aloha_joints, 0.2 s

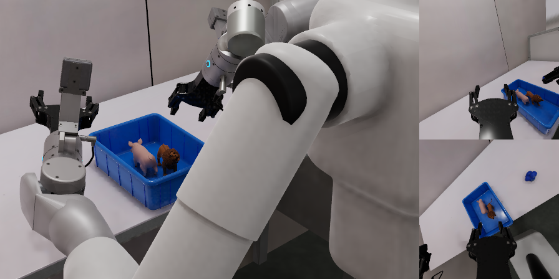R joints 81 21 -92 -102 137 -30 -79, 488 -7 168, 61 -1 -79, -44 -84 -33, 49. L joints -1 39 11 -99 -27 -7 -13, 545 211 234, 88 -47 7, -45 -87 -21, 72. Camera -411 637 713, 69 -54 -48, -61 -79 0
[-0.026, 0.677, 0.191, -1.732, -0.470, -0.129, -0.221, 1.00, 1.417, 0.364, -1.614, -1.773, 2.395, -0.528, -1.386, 0.67]

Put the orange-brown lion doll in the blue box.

[-0.026, 0.677, 0.191, -1.732, -0.470, -0.129, -0.221, 1.00, 1.468, 0.371, -1.638, -1.798, 2.417, -0.546, -1.389, 0.69]
